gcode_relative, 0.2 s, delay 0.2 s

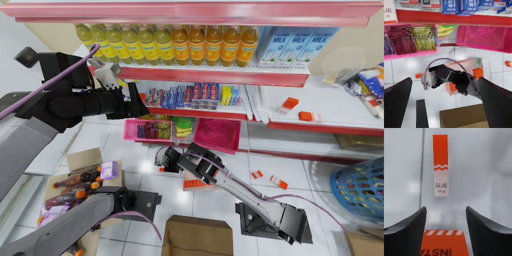R 200 191 97, -8 61 -79, 99 10 -3, 52. L 297 246 609, 66 -22 -72, -3 -96 26, 87. Camera 58 4 976, 45 8 -89, 10 -99 -4

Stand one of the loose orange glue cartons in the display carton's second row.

T1 G91 G1 X-0.4 Y0.5 Z-0.9 A0.0 B0.0 C0.0 S52.5
T2 G91 G1 X-0.1 Y-0.5 Z-0.6 A-0.1 B0.1 C0.1 S87.0
